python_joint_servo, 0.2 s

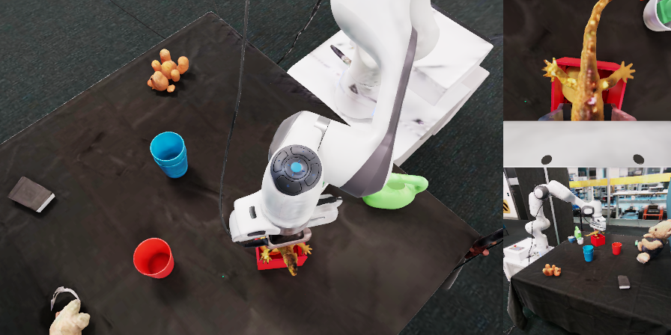R joints -7 10 27 -118 -6 128 9, 542 188 122, 0 -1 -100, -87 50 -1, 34. Camera 739 318 851, -30 -33 -89, -74 67 0
arm.servo_j([-0.125, 0.169, 0.477, -2.065, -0.105, 2.226, 0.153])
arm.gripper.move(0.034)

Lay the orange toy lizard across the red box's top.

arm.servo_j([-0.122, 0.218, 0.472, -2.067, -0.129, 2.271, 0.168])
arm.gripper.move(0.028)
